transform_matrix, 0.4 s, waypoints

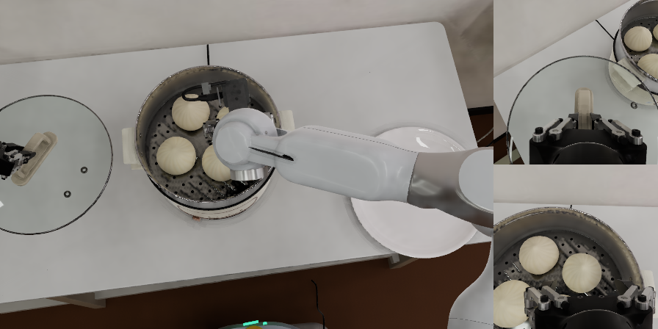R 608 5 225, 46 3 -89, 8 -100 1, 90. L 547 394 302, 37 -25 -90, -56 -83 1, 18. Camera 188 18 1241, 31 -2 -95, -8 -100 0
right matrix: 0.885 0.077 0.459 0.608 0.072 -0.997 0.028 0.005 0.460 0.008 -0.888 0.225; gripper: 0.090
left matrix: 0.742 -0.561 0.366 0.547 -0.500 -0.828 -0.254 0.394 0.446 0.005 -0.895 0.302; gripper: 0.018

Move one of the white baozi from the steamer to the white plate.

right matrix: 0.889 0.075 0.453 0.606 0.068 -0.997 0.033 0.007 0.454 0.002 -0.891 0.218
left matrix: 0.735 -0.562 0.380 0.551 -0.500 -0.827 -0.257 0.398 0.459 -0.002 -0.889 0.308; gripper: 0.000
